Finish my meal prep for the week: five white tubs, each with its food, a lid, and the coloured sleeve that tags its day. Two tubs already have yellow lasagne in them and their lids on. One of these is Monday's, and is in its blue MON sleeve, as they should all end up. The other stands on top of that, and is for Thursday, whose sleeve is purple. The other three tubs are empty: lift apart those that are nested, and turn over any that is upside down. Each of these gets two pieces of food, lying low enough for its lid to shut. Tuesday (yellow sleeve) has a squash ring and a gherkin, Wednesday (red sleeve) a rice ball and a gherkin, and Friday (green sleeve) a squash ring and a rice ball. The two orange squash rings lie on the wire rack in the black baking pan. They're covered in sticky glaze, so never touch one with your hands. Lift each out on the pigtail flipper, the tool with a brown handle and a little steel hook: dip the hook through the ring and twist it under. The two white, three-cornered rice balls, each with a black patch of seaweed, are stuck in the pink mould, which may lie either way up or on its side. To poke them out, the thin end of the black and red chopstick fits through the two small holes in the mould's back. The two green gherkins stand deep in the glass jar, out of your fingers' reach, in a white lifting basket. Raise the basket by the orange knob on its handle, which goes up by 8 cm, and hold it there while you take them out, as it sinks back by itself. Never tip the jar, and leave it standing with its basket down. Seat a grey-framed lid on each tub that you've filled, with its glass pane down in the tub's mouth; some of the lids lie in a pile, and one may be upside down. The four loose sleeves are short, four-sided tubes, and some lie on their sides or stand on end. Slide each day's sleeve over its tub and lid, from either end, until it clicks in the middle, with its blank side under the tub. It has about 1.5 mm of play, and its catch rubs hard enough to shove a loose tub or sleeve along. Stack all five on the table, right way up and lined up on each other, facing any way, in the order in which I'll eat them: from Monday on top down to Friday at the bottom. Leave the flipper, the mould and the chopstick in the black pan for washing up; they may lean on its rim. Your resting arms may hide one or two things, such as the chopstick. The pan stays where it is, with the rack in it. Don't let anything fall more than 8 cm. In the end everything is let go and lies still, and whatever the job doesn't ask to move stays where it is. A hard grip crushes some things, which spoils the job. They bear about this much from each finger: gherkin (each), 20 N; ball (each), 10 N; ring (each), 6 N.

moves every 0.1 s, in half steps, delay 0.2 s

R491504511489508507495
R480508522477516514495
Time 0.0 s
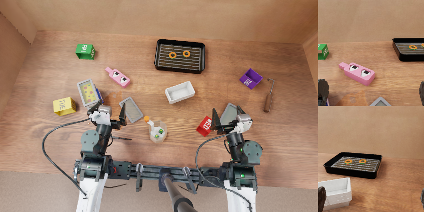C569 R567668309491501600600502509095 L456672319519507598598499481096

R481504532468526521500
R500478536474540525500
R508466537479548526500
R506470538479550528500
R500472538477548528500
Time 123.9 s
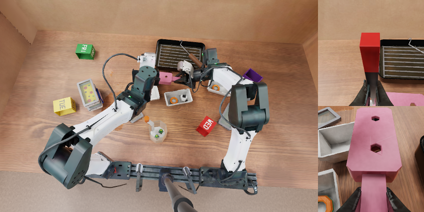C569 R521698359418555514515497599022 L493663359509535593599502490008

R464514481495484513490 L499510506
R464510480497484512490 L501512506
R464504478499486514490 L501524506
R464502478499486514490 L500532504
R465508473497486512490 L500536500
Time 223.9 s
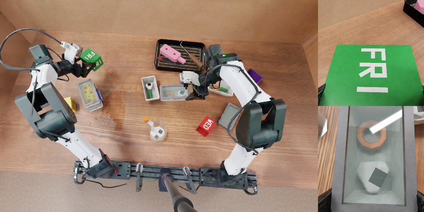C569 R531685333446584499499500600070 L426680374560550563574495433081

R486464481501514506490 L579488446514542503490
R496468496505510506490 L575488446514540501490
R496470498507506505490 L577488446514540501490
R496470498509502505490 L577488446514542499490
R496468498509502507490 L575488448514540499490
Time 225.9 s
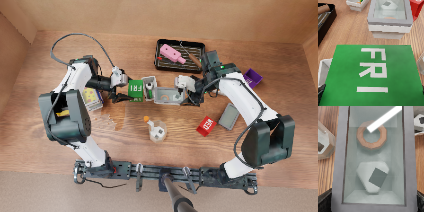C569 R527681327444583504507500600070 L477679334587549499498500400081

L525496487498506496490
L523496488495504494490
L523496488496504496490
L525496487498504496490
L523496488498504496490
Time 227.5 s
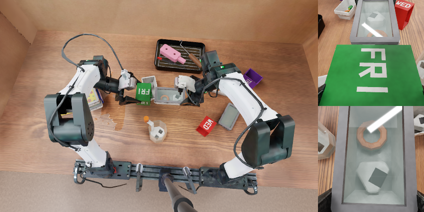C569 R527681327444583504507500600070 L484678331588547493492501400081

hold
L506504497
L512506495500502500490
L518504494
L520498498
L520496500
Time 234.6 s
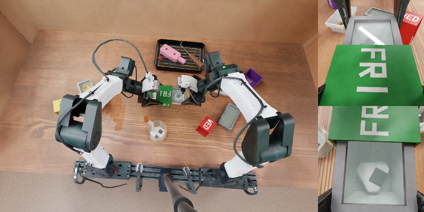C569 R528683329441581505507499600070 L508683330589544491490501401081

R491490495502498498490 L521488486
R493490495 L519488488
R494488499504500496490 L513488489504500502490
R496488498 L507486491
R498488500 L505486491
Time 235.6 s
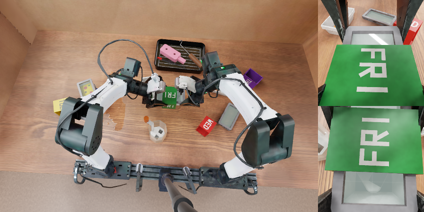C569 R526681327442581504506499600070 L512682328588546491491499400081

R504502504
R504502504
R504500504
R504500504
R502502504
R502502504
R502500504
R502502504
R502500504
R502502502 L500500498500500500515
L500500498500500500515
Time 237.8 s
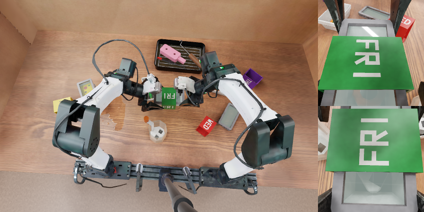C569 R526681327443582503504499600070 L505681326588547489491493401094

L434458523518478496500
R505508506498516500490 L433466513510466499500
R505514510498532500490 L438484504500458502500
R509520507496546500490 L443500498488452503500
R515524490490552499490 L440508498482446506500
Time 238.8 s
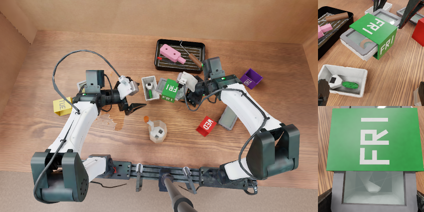C569 R528684333448581528544497590070 L483672326582547533537501407094

R514524497494558499490 L430516507482438504500
R516524498494558499490 L428516507484438504500
R518524498496558498490 L426518507484438506500
R518524500496560496490 L426516507484436506500
R520522500498560496490 L424516508484436506500
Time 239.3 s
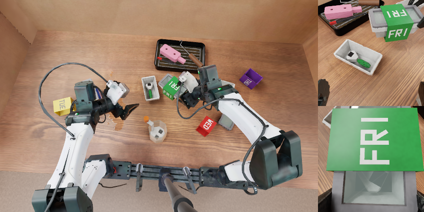C569 R529688334459581541571501570070 L472673325566550555566496425094

R522520502500562496490 L420518506484434506500
R524518504500562496490 L418520504484434506500
R527518505501562494490 L418520502484434504500
R527518507503562494490 L418520502484434504500
R529524507501564494490 L418520500484432506500
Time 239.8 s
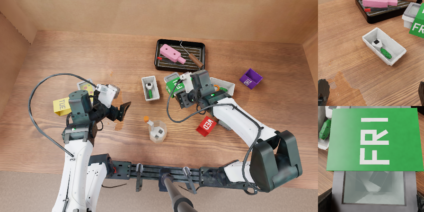C569 R530690335474583549591504542070 L462672324544554572587495451094

R531530507501564492490 L415518498486432505500
R531534509501564492490 L411518499486430505500
R531530509501564490490 L415516496486432505500
R529526511503560490490 L415516494486432505500
R526520516507554491490 L415512494489432507500
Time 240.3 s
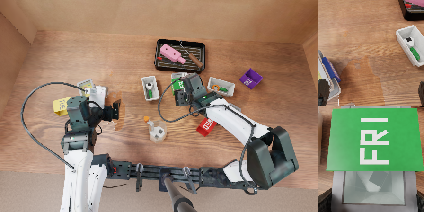C569 R532695336492585553600504509070 L449674323515559579599495485094

R520518520511538491490 L413508495493432507500
R518522516511524491490 L413504493493432509500
R513522513511514491490 L419508496495440509500
R515524507509508489490 L430510499497448508500
R520528496505506485490 L440514502497456506500
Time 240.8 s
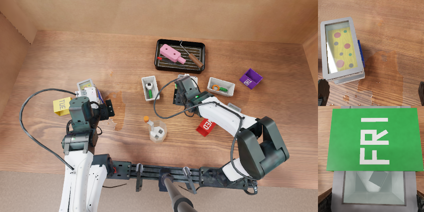C569 R532700338501585553599506489070 L438676322488563576598497519094

R523532490502506484490 L448516501495462507500
R523530488500506484490 L458516498495472507500
R521530490502506484490 L468512497495480507500
R521532490502506484490 L474508497497484506500
R521536490502504484490 L478506496496486504500
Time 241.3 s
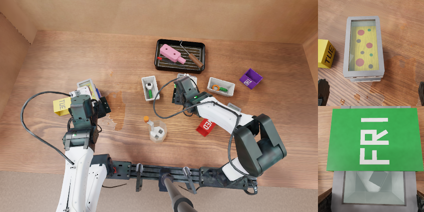C569 R532702339501584554599507488070 L432677322476564573594498533094

R523532488502504484490 L478506496496488504500
R523532488502504484490 L478506498496488504500
R523532488502504484490 L484504498496490504500
R523530488500504484490 L486502497498492504500
R523526486500504482490 L492498499
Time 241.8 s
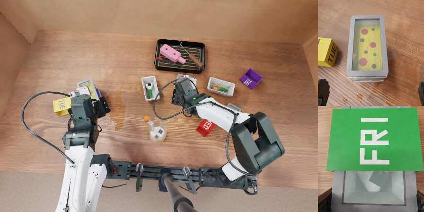C569 R532704340501583555599507488070 L431678322473565571593500536094

R523520488500504484490 L496498500
R523518488502504484490
R521518488502504484490
R521518488502504484490
R521514490501504486490
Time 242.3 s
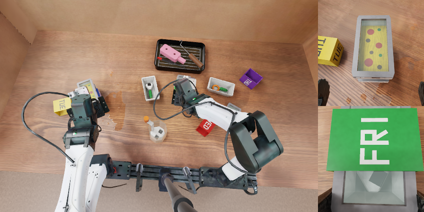C569 R532706339502584555599506487070 L430678322470564570592501539094

R518512494501504488490
R514510495499502492490
R508506497
R504506498
R500504498
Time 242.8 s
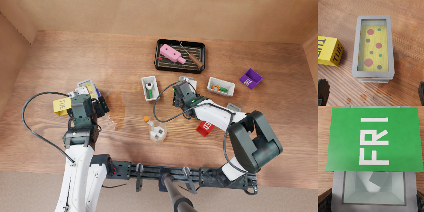C569 R535707338508583556599500485070 L430678322470564570592501539094

R500504498
R500504498
R500504498
R500504498
R500504498
R500504498
R500504498
R500502498
R498502498
R498502498498500500522
R498502498498500500522
R500502498500500500518
R498494502
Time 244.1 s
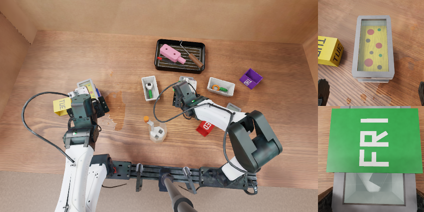C569 R535708338509583555599499486090 L430678322470564570592501539094

R498494502
R498492502
R496482500
R494472501
R493454495
R490432497506500503500
R482410502511500507500
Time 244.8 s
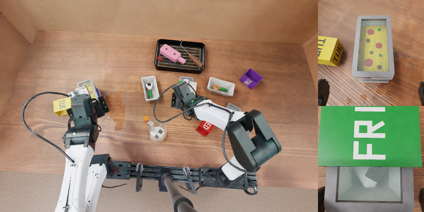C569 R536709335511585551599496486091 L430678322470564570592501539094

R479400506515502509500
R510396515517508508500
R544396522519516504500
R567414531520522502500
R581434542522524500500
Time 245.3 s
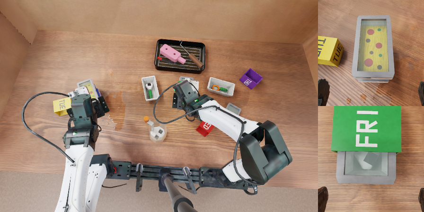C569 R538697332511585551599496485091 L430678322470564570592501539094

R587452542520524496500
R559464530516516496500
R561468526514514495500
R571472527514516495500
R589472529513520493500
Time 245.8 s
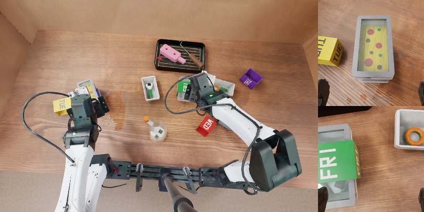C569 R551692338518582555596499471091 L430678322470564570592501539094

R566478518511514493500
R564478516509512491500
R572480517511514491500
R591476523513520491500
R566482514507514493500
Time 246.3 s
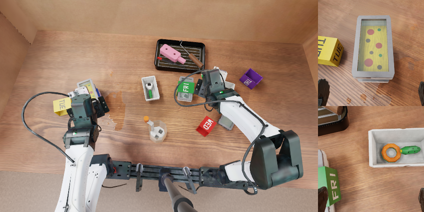C569 R565690343526578557592499460091 L430678322470564570592501539094

R566484514507514491500
R572484519507516491500
R589486523509520491500
R566490518505514491500
R564488522505514491500
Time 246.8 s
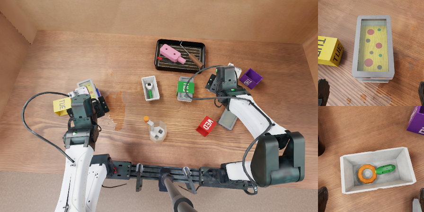C569 R580688346534574557586499450091 L430678322470564570592501539094

R573482527507516491500
R590478533511520491500
R565472532511516493500
R565470532511516493500
R572470535511516491500
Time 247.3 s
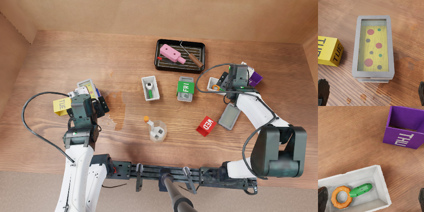C569 R593690348542572555580498440091 L430678322470564570592501539094

R584470536511520491500
R569474529509516491500
R557478528509512491500
R551482529509510493500
R549484527507510493500
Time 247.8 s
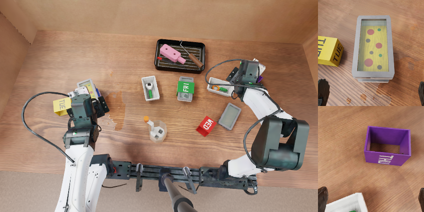C569 R605689352548570553574499433091 L430678322470564570592501539094

R543484524507510493500
R536482522507508493500
R534480523507508493500
R534480521507506493500
R534478521507506493500
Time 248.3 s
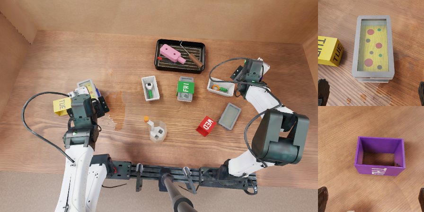C569 R610691354551569552571499430091 L430678322470564570592501539094

R534480519505506493500
R530480519505506493500
R524478520507506493500
R518476518507504493500
R518476516506504495500
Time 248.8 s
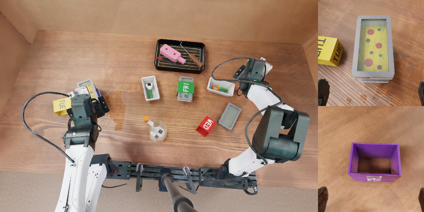C569 R613691355553568551570499429091 L430678322470564570592501539094

R518476514506504495500
R518476514506504495500
R513484509504504496500
R508492503
R504498502
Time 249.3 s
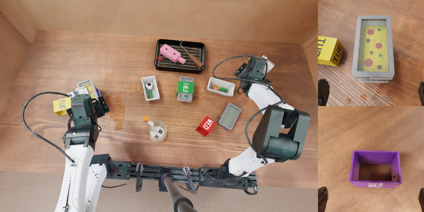C569 R615689357554566552569500428091 L430678322470564570592501539094

hold
hold
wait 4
R507520505 L495524511
R513536509 L492544517
R515550507 L491568513494502499500
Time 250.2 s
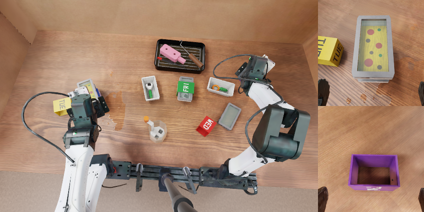C569 R616688358556564553568500427091 L429677323469562572592500539094

R510550501494498503500 L496576502488506499500
R504544500494498503500 L498562502490506501500
R498532498496498502500 L504544498492506501500
R496528498 L504538498492506501500
R496524498 L502536498494506501500
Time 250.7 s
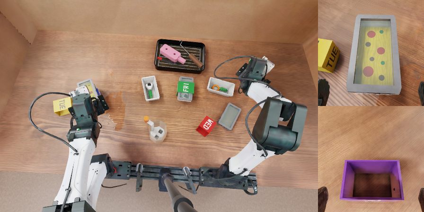C569 R620695360557564552567500426091 L427686327469563571592499540094

R498526498496496502500 L500538498492504501500
R498528498496496504500 L502540496492504501500
R498526498496496504500 L502538498492504501500
R496526500496496504500 L502538496492504501500
R494522501496496504500 L503536494492504501500
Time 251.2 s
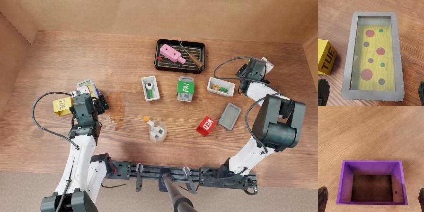C569 R621698361557563552567499426091 L426689329470563572592499540094

R492516501496496504500 L503530492492504501500
R492510501 L503524490494504501500
R492506501 L503522490494504501500
R492506501 L505520489494504501500
R492508501 L505520489494504501500
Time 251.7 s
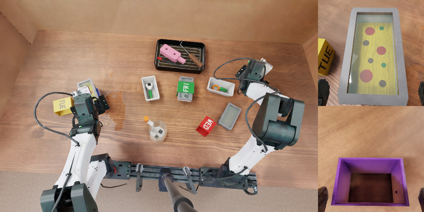C569 R621699361557564551567499426091 L426691330470563571592499539094

R494506501 L503516492
R496506500 L504508496
R496504498 L502504498
R498504498
hold
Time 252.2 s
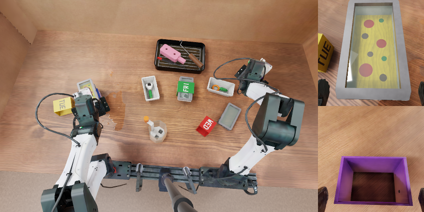C569 R620700361556565552568500427091 L427693328471565570593500538094

hold
hold
R502510502 L498506504
R504516502 L497512508
R506518503 L497516508
R507514505 L498512504
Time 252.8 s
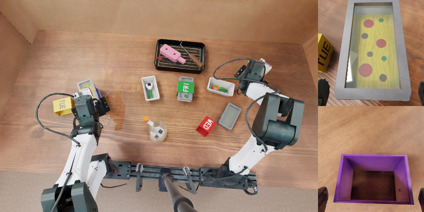C569 R620702361555566551569499427091 L427694329471564571593500538094

R509512507 L498506500
R507512509
R509510509
R507502509
R505496510
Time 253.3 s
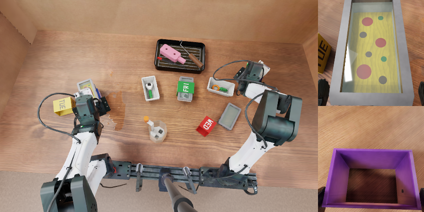C569 R621706362555567550569498427091 L427696329471565570593501538094

R505492508
R503492508
R503492508
R503492508
R503494506
hold
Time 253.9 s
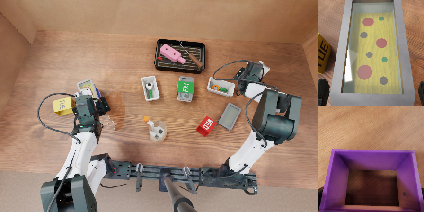C569 R622706363555566551569499427091 L426696329471565570593500538094

hold
hold
R500498500502500500460 L500500500500500500460
R500500500502500500460 L500500500500500500460
R500500498500500500460 L500500500500500500460
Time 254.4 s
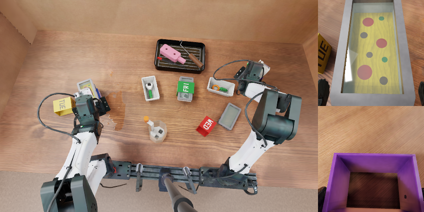C569 R622705363555565552569500427081 L426696329471565570593500538074

R500502496498500500460 L500500500500500500460
R500502496498500500460 L500500500500500500460
L500500500500500500460
R502486500 L498486504
R502472504 L499472508
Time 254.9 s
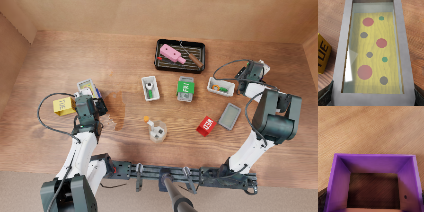C569 R622705363555565552569500427081 L426696329471565570593501538070

R494440501499504508490 L503432508500510502490
R485412495498508518490 L507396509502520502490
R475398488499514528490 L514372515510536503490
R472390497507518533490 L519350530520548502490
R468388499512524537490 L538346534524556504490
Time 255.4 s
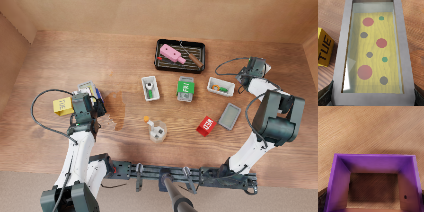C569 R620702359549577540567495426081 L427691326477573565595502532070

R465396495512526541490 L555352531522560504490
R461408492512526541490 L577378524520560504490
R459414492512526539490 L587394521520558502490
R470428497513520529490 L572416517520544502490
R467434493513520529490 L580428514520544502490
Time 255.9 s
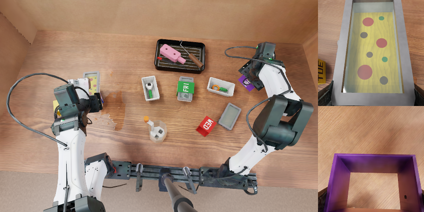C569 R613690354532591526556504417081 L435674329500571570600499501070

R460440482505520534490 L588436511518546500490
R466448485507518527490 L573438509518538500490
R463450490509520529490 L575436511518540498490
R453458477503520534490 L583440510518542498490
R462460482503518528490 L573442511516536498490
